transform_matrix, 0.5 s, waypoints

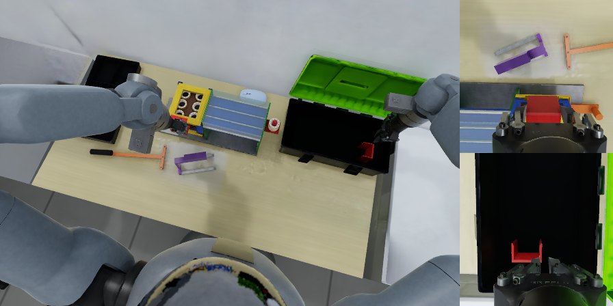R 571 -399 93, 0 0 -100, 100 -2 0, 14. L 396 253 196, 27 0 -96, 0 100 0, 54. Camera 124 8 948, 30 8 -95, 25 -97 0
right matrix: 0.016 1.000 -0.001 0.571 1.000 -0.016 -0.001 -0.399 -0.001 -0.001 -1.000 0.093; gripper: 0.014
left matrix: -0.964 -0.001 0.267 0.396 -0.001 1.000 0.000 0.253 -0.267 0.000 -0.964 0.196; gripper: 0.054

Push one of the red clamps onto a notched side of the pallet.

right matrix: 0.017 1.000 -0.001 0.571 1.000 -0.017 -0.002 -0.399 -0.002 -0.001 -1.000 0.093
left matrix: -0.965 -0.001 0.264 0.394 -0.001 1.000 -0.001 0.253 -0.264 -0.002 -0.965 0.161; gripper: 0.012
